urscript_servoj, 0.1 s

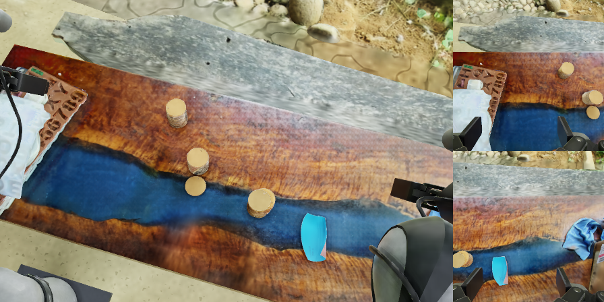R joints -6 -62 -6 -161 1 123 -11, 341 -352 369, 42 3 -91, 1 -100 -3, 89. L joints 3 -63 8 -160 3 124 7, 348 351 385, 46 -3 -89, -1 -100 3, 90. Camera 59 -101 978, 40 12 -91, 28 -96 0
servoj([-0.0973, -1.0873, -0.1109, -2.8184, 0.0157, 2.1487, -0.1881]) # right
rq_move(2) # right
servoj([0.0500, -1.1003, 0.1360, -2.7984, 0.0459, 2.1613, 0.1166]) # left
rq_move(0) # left

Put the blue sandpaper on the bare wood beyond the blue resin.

servoj([-0.0723, -1.0376, -0.0738, -2.9000, 0.0199, 2.2191, -0.1719]) # right
rq_move(0) # right
